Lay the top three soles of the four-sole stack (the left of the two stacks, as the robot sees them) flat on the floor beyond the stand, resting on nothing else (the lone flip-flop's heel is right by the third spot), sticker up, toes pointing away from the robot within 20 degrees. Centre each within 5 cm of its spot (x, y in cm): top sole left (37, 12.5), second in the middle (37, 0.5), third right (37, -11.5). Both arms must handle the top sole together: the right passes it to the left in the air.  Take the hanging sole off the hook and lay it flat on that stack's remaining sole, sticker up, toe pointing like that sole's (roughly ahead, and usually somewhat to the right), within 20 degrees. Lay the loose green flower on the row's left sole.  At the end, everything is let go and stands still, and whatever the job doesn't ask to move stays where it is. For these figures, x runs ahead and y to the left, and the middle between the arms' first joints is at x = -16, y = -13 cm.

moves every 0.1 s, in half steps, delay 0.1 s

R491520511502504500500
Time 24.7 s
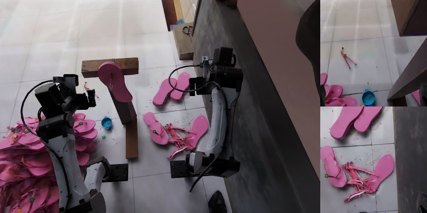C563 R545653352497589546600499508098 L419650346496554584600501504098

R480540522504506498500
R461572542508512499500
R453584561516520498500
R447592581524526499500
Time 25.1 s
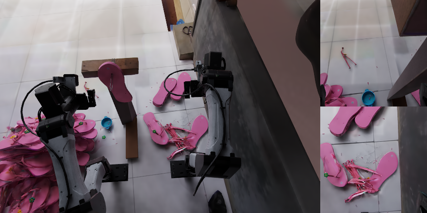C563 R538667354498591542600498507098 L419650346496554584600501504098

R448594595530532497500
R448594605534536498500
R448598613534538500500
R445602615534538500500
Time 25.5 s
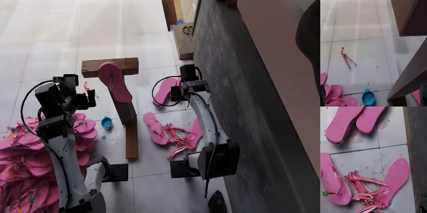C563 R528687364506588547600495497098 L419650346496554584600501504098

R443602615534538500500
R440600612536538500500
R440598612536538502500
R440600608536536502500
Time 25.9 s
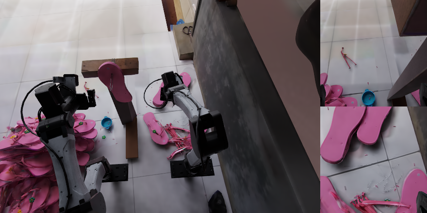C563 R519707376514585551599492486098 L419650346496554584600501504098

R442600604536536502500
R439598604536534502500
R434590612538534502500
R439576600536530504500
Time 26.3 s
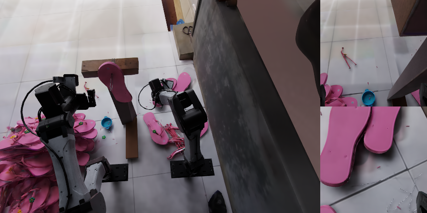C563 R508732389525580555595491471098 L419650346496554584600501504098

R447570581532526503500
R460560554524520503500
R466558539520516502500
R471554525516512500500
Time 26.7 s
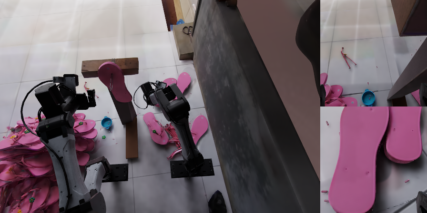C563 R501745397528575560593495463098 L419650346496554584600501504098

R474552519512510499500
R484532514510508499500
R493510513508508499500
R499496512508506499500
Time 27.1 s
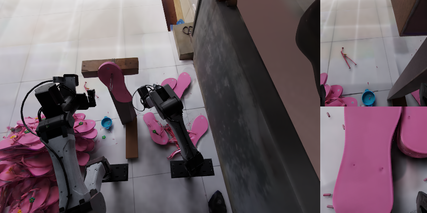C563 R497753398530574561592496460098 L419650346496554584600501504098

R501492512508506499500
R501496508506504499500
R501496508506504499500
R501498506
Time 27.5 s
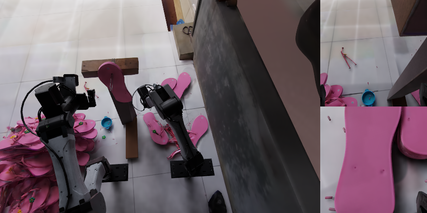C563 R497753399530573562591497459098 L419650346496554584600501504098

R500500504
hold
R500504498
hold
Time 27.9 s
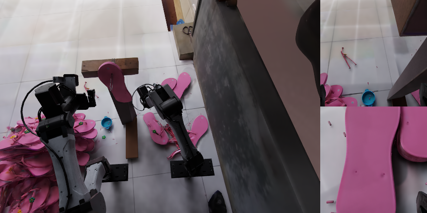C563 R497752400531571563591498458098 L419650346496554584600501504098

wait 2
R496516500
R496528500
R494528499
R496526498
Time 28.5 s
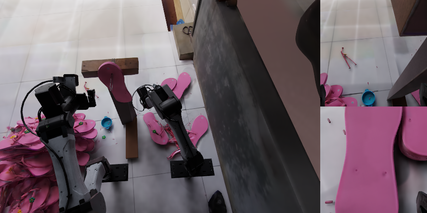C563 R497756400531571563591497458098 L419650346496554584600501504098

R496518502
R495514506
R496510504
R498512502
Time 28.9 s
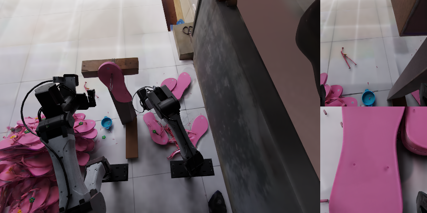C563 R497759399531571563591497458098 L419650346496554584600501504098

R498512502
R498516502
R500514502
R500508502
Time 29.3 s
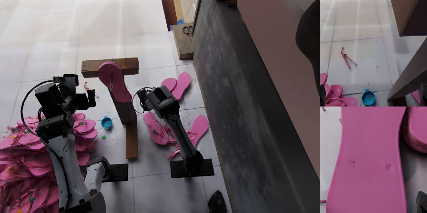C563 R496761399531571563591497458098 L419650346496554584600501504098

hold
hold
hold
hold
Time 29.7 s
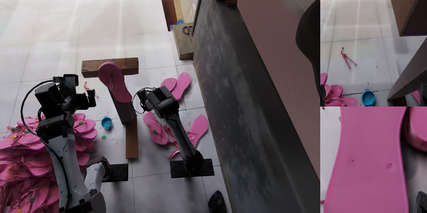C563 R496762400531571563591497458098 L419650346496554584600501504098

hold
hold
R500500500500500500460
R500500500500502500460
R500500500498502500461
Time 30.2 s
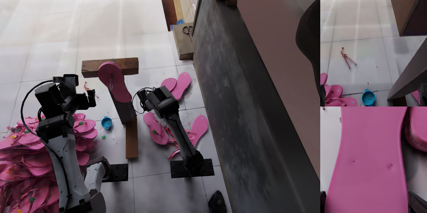C563 R496762400531571563591498458076 L419650346496554584600501504098

R500502500498500500468
R500502498498500498468
R502504496498500498468
R504482498
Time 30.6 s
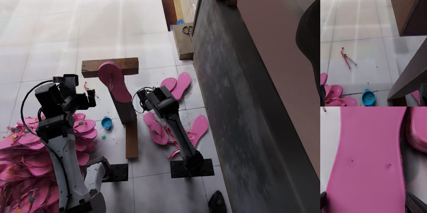C563 R496761400531571563591498458073 L419650346496554584600501504098

R504458502
R495436510498492498490
R486414517500484500490
R465410524502468502490 L485514508494496495500
R446418530504456504490 L470528517489490491500
